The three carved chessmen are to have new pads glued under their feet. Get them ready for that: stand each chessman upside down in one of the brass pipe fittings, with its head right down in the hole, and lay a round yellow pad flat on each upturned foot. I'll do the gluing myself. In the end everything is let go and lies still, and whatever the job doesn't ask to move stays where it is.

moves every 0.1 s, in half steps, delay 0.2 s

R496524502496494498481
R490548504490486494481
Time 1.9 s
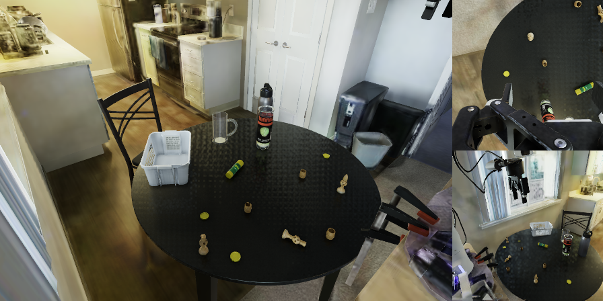C534 R631523429496600508412500453088e669452309

R484574509486478491484
R479590513483474489493
R479598517481472489500
R481600519481470487500
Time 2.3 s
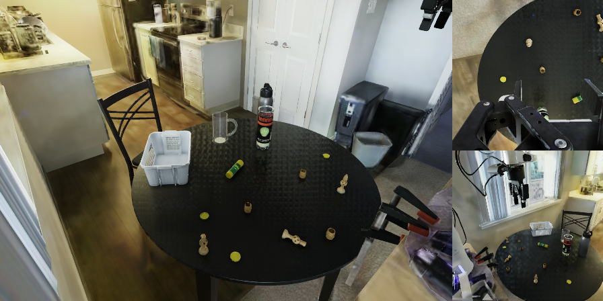C534 R629529428498600503415500448068e668450312

R483600521481470485500
R485598523483470485500
R485598523483470483500
R485596523485470483500
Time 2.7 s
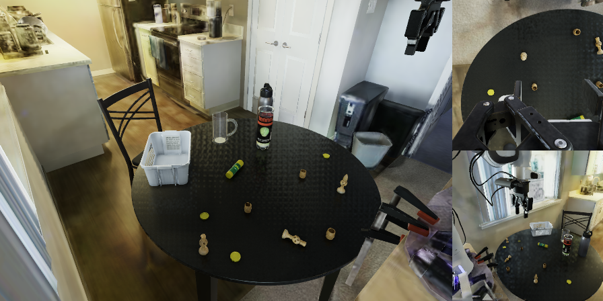C534 R626544429504600494422499437069e663446324

R485594525485470483500
R485592527485470481500
R483592529485468481500
R483592531487468481500
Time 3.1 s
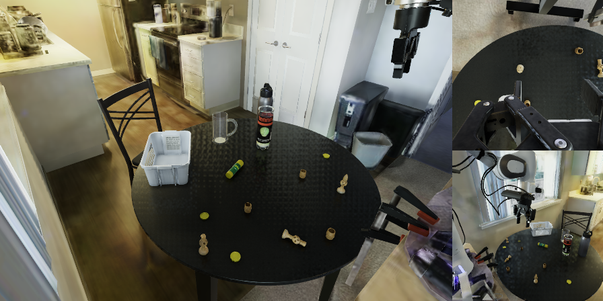C534 R623559430513598487432499427069e656444337

R481594531487468479500
R481594531489470478500
R479594529489470478500
R479596529489468476500
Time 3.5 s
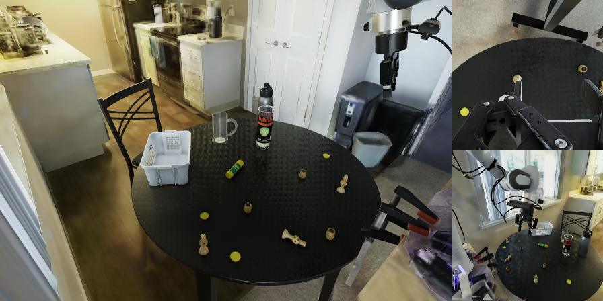C534 R621573431524596483443499418069e646444351

R479596531489468476500
R477596531489468476500
R477598531491470476500
R477598531491470476500
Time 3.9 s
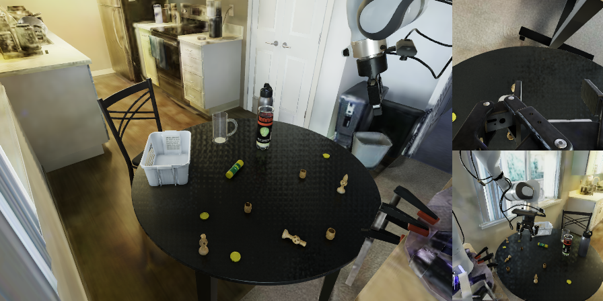C534 R618587432536591481455500411069e634448363

R477598531493470478500
R477600531495470478500
R475600531495470476500
R475600531497470476500
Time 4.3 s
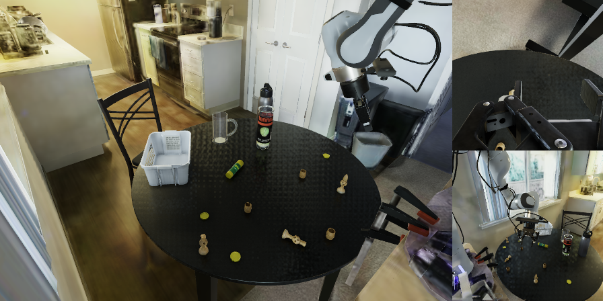C534 R616600434547587483467499406069e624455373

R473600531499472476500
R473602531499472476500
R473602531501474474500
R473602531503474474500
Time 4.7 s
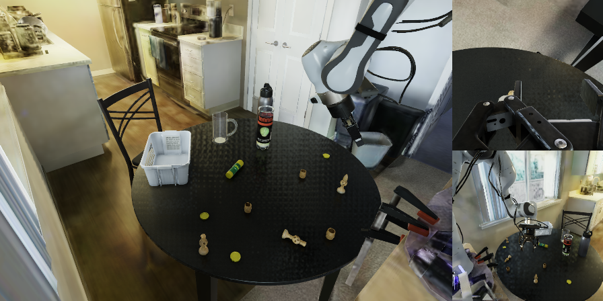C534 R614614436558581488482498402069e612465382

R473602531503474474500
R475602531503474474500
R475600531505474474500
R477598531505472472500
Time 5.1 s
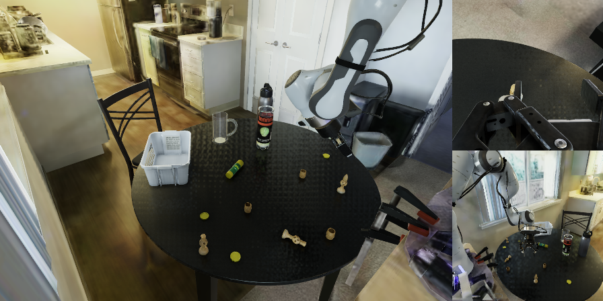C534 R610628437567574496496498400069e601478387

R477596529507472472500
R481594531509474472500
R483594533509474474500
R488588535511476475500
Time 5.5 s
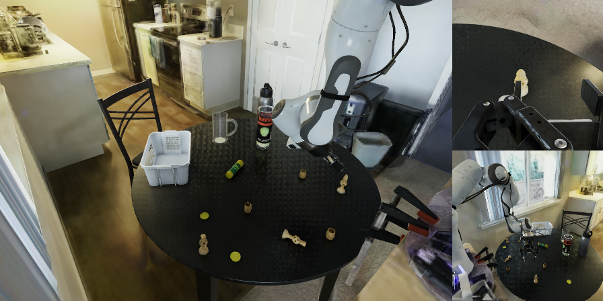C534 R607645439575565507512497401069e590496389

R491562532509484480500
R503550534509488484500
R509538534509492488500
R513532533510492490500
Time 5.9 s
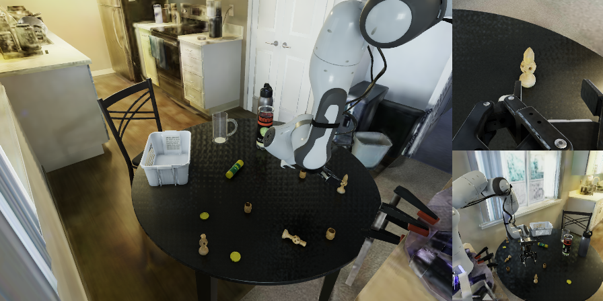C534 R606658440580558516522497403069e584511388

R513524529508494492500
R513520525508496494500
R511516522508498494500
R511512520508498496500
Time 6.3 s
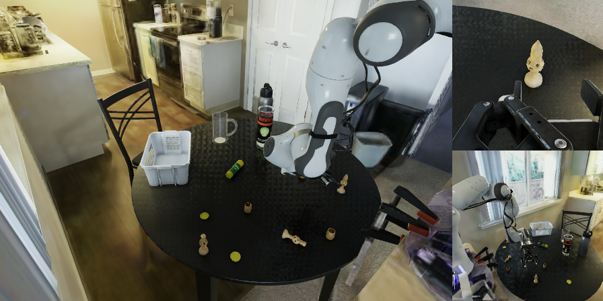C534 R608664443581555519525497403069e583518388

R511512520506498496500
R507508518506498498500
R507508518506498498500
R509510518506498500500
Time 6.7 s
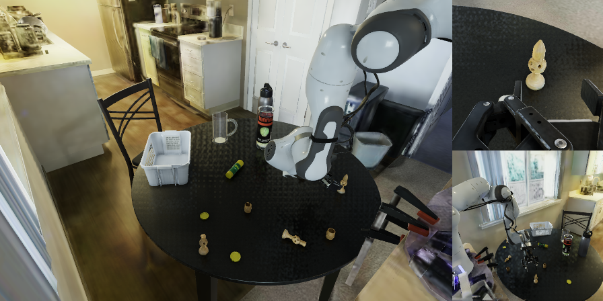C534 R610666443582554520525497403069e583521388

R507508518506498500500
R505508516
R501506516
R499506514
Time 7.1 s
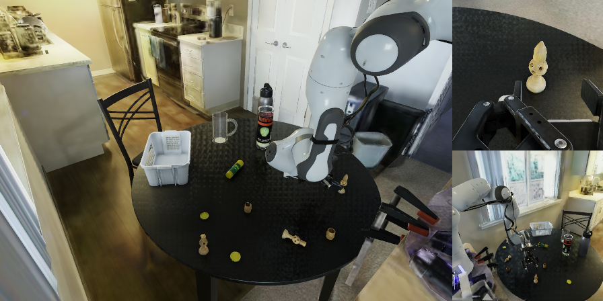C534 R611667444582553520526497403069e583522388

R499504514
R499504512
R500504508
R500502504
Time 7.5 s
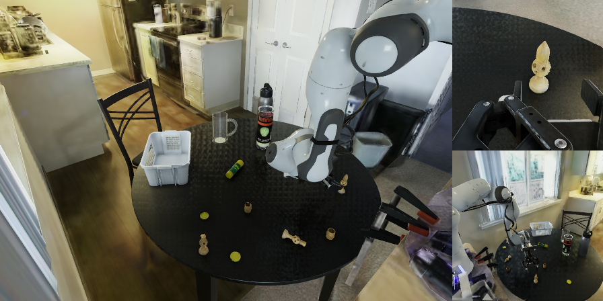C534 R611667445582553521526498403069e583523389

hold
hold
hold
R514506505
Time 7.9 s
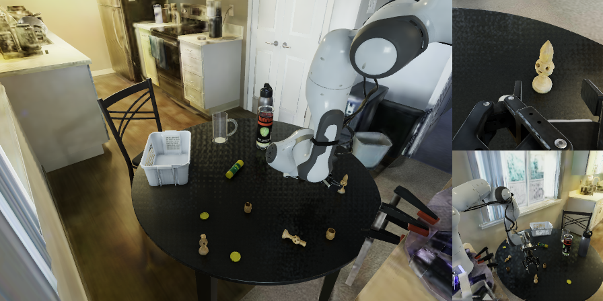C534 R611667446582553522527500404069e583524389

R527512511
R528512511
R530516509
R528516507
R524516505
R520514505
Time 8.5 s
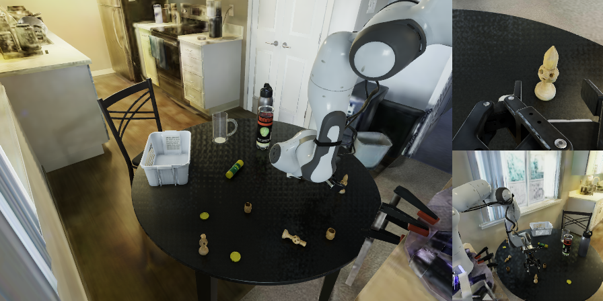C534 R615669447582553522527500404069e584525390

R518512505
R516510505
R514510505
R512508503
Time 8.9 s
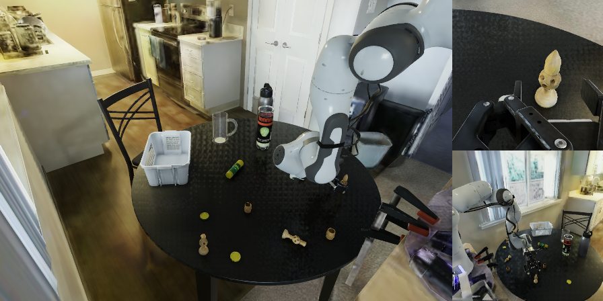C534 R618671448582553522527500404069e585527391

R510508504
R508506502
R504504502
hold
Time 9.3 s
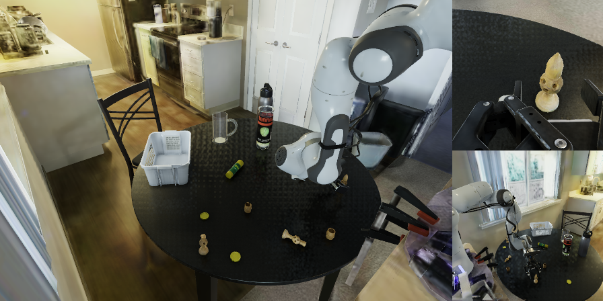C534 R620672449582553522527500404069e585528391

hold
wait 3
R502500500500502500460
R500500500500502500460
R500500500500500500460
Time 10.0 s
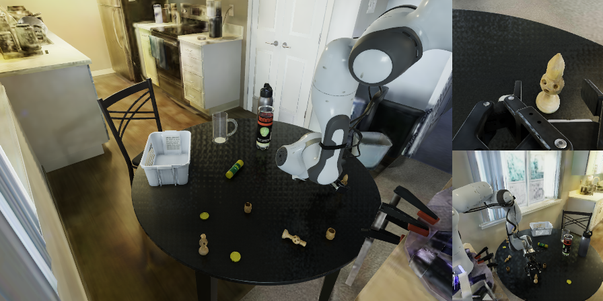C534 R621673449582553522526500404067e586528392

R500500498500500500460
R500500498500500500460
R498500498500500500462
R498500498500500500472
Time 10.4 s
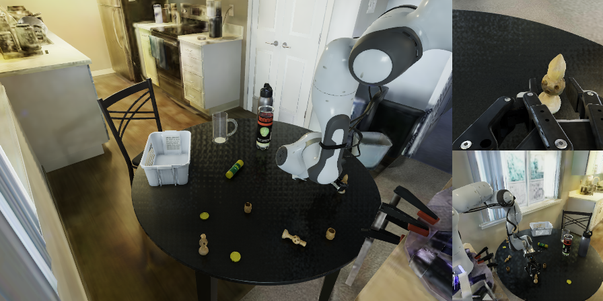C534 R621673449582553522526500403038e586528392

R498498498500500500475
R498472498498500502476
R498444500498500506476
R496440502493500522490
R498440504490500536490
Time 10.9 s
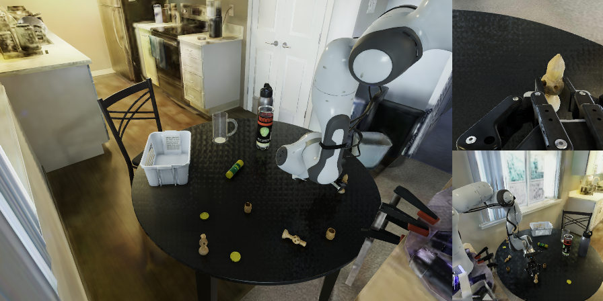C534 R621673450582553522526500404025e586527392

R504450504484502547490
R510460500482504551490
R512468495480502551490
R508472494478500551490
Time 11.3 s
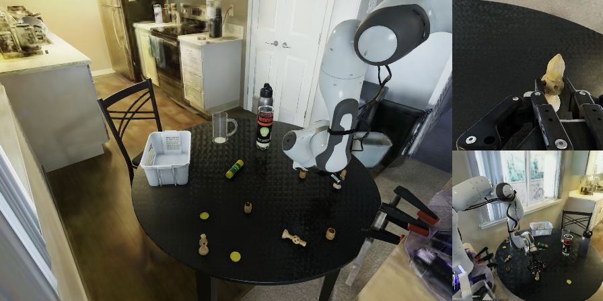C534 R618669453571567522527502404025e590517395

R504476492478498551490
R498478492480498553490
R494480492480498553490
R492480492480498553490
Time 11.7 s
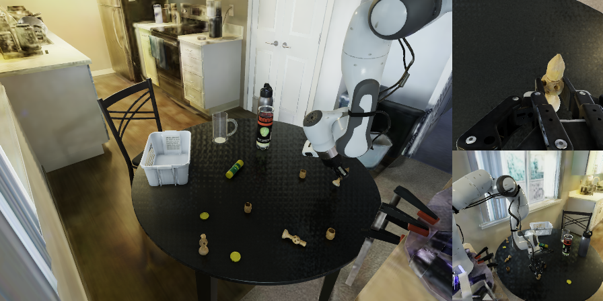C534 R619669455551585515525502403025e601508404

R490480494482496553490
R490478498482496555490
R490478500484496553490
R490478500484496553490
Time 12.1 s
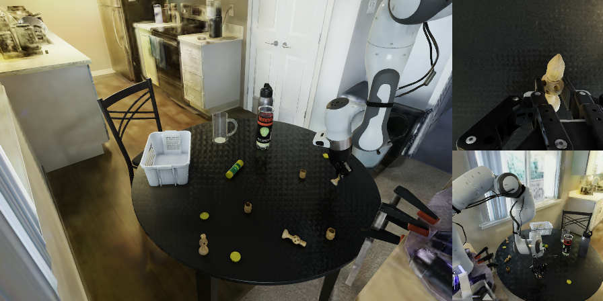C534 R619670456526596507524501403025e618504412

R490480502486496551490
R486482501486496549490
R484490501488496549490
R482498497486496549490
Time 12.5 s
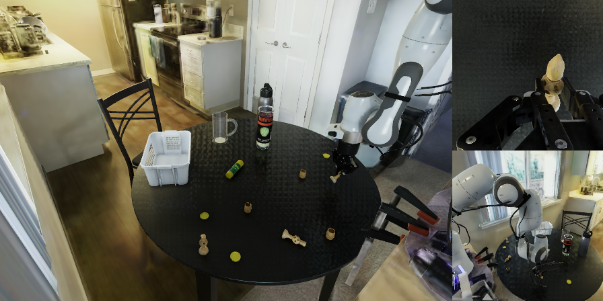C534 R619668458501600500524500403025e644504418

R482506495484496549490
R480508499484494553490
R478514505484494555490
R474520507484496557490
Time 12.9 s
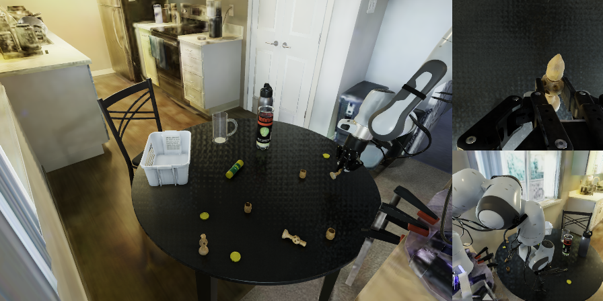C534 R619666459478597495524500403025e672510416

R472536507488496551490
R466546503490496540490
R462552500493494532490
R460540496495494522490
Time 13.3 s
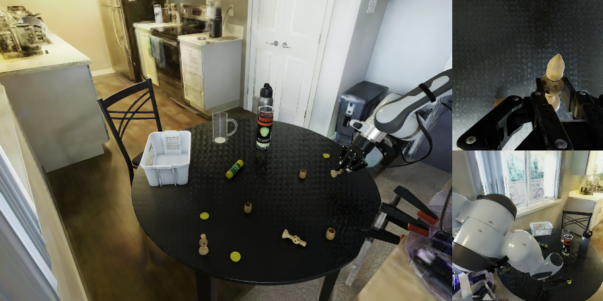C534 R620667461458590489524499403025e693523408

R464532494497492514490e482542507
R470524491496492508490e475522515
R478520491496490504490
R482520491496490502490
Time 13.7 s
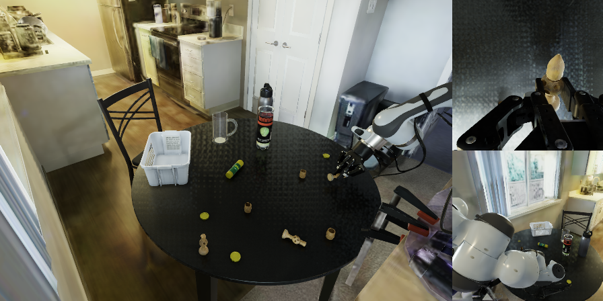C534 R618674462447584489522501402025e697535404

R483520487496490500490
R483522485496490500490
R483524483496490500490
R485524483496490500490e467498523
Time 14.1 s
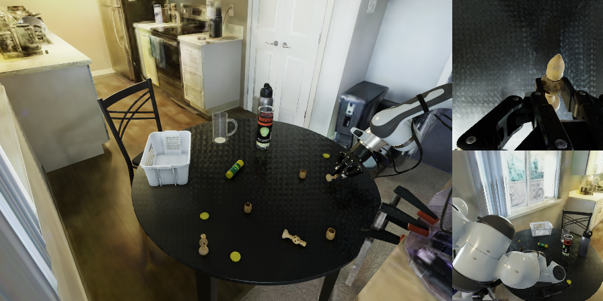C534 R617676463445583489522501402025e696538404

R485520483496490500490e467494523
R487516483498488500490
R487510485500488498490
R489508484500490498490
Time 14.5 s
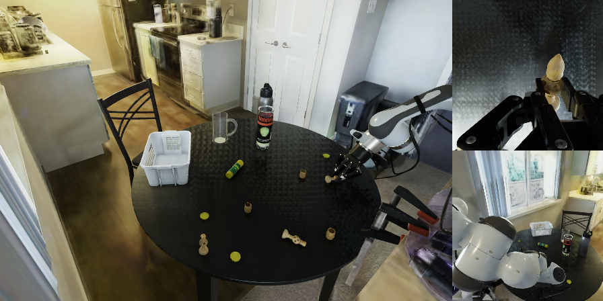C534 R616678463444582488522500402025e695539405

R491508482498490498490
R493506486498492498490
R498502492500494498490
R502498496
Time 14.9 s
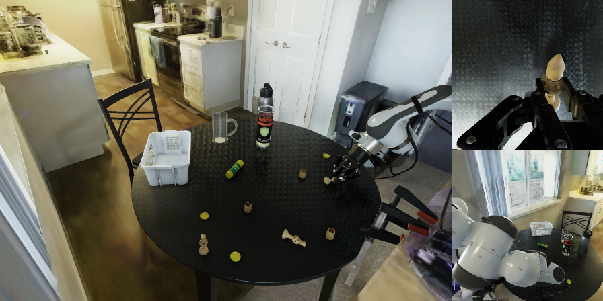C534 R615679461444582487524500403025e693539406

R506496496
R506496496
R504496496
R502496496
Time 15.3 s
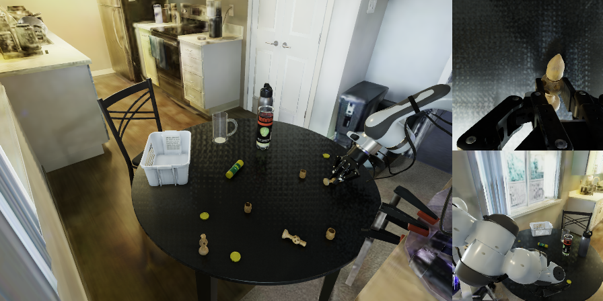C534 R615679461445582486526500403025e692538407

R498496494
R498496494
R498496496
hold
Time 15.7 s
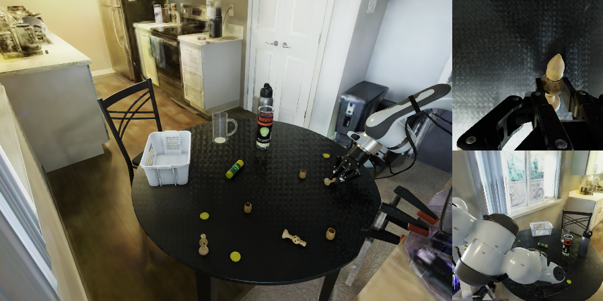C534 R615679461446583486526500403025e692538407

hold
hold
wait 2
R500500500498500500540
R500498500498500500540
